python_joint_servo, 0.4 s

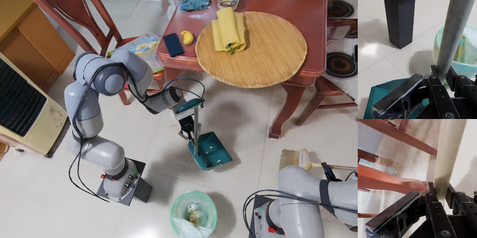R joints -76 47 11 -140 103 123 54, 339 -614 275, 87 20 -45, -29 -53 -80, 19. L joints -4 25 -23 -137 -51 121 -32, 246 50 420, -64 -55 -53, -70 71 10, 19. Camera -182 -162 1498, 43 27 -86, 30 -94 -15
right.servo_j([-1.322, 0.824, 0.184, -2.446, 1.792, 2.148, 0.944])
right.gripper.move(0.019)
left.servo_j([-0.071, 0.442, -0.403, -2.396, -0.892, 2.106, -0.559])
left.gripper.move(0.019)

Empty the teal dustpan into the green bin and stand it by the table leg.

right.servo_j([-1.320, 1.101, 0.112, -2.139, 1.659, 2.137, 1.362])
right.gripper.move(0.000)
left.servo_j([-0.084, 0.115, -0.466, -2.448, -0.766, 1.782, -0.645])
left.gripper.move(0.000)
